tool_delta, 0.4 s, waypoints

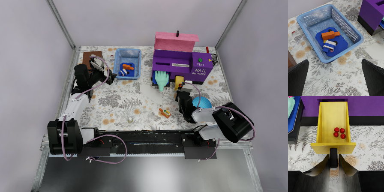R 253 868 501, 8 29 95, 100 0 -8, 12. L -188 729 552, 54 21 82, 84 0 -55, 92. Camera 940, 2 88 47, 100 -2 0

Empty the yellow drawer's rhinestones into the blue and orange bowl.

R478523455486485497488 L500500500501499500501
